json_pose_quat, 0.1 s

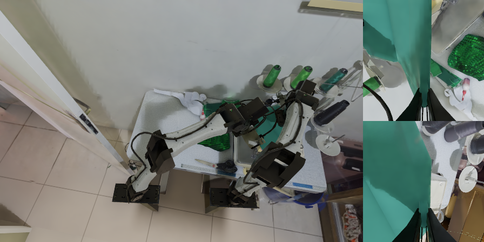R 295 -434 312, 18 -35 -92, 8 -92 37, 8. L 259 -240 341, 39 -45 -80, -37 72 -59, 8. Camera -124 22 1047, 48 1 -88, 4 -100 1
{"right": {"position": [0.295, -0.434, 0.312], "rotation": [0.186, 0.978, 0.058, 0.080], "gripper": 0.008}, "left": {"position": [0.259, -0.240, 0.341], "rotation": [0.136, -0.245, 0.917, -0.283], "gripper": 0.008}}

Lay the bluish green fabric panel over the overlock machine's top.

{"right": {"position": [0.292, -0.468, 0.312], "rotation": [0.190, 0.976, 0.068, 0.081], "gripper": 0.000}, "left": {"position": [0.255, -0.285, 0.329], "rotation": [0.117, -0.254, 0.903, -0.325], "gripper": 0.000}}
